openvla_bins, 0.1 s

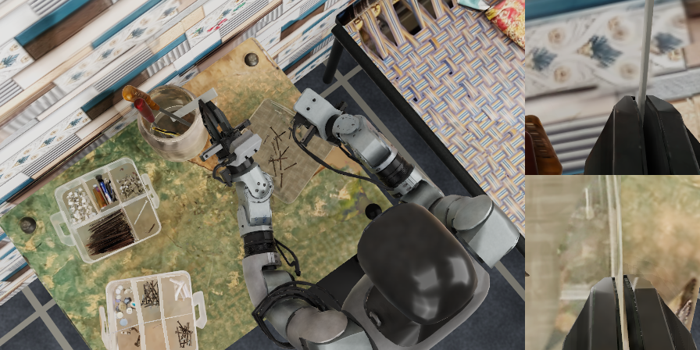R 80 -117 1289, -55 -24 80, 58 -80 15, 2. L -98 -122 1078, -47 -83 -29, 76 -55 33, 2. Camera 1258, 1 -18 -98

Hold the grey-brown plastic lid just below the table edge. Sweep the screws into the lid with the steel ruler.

128 128 128 128 128 128 65 128 128 128 128 128 128 103
